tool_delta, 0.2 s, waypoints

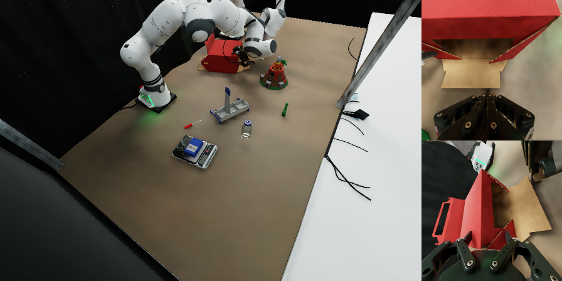R 136 681 1246, -52 54 66, 56 80 -21, 86. L 282 753 1333, -37 92 9, 24 0 97, 0. Camera 771, -5 80 60, 100 6 0

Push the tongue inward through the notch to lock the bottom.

R495506503498499500499 L502499500500501500501
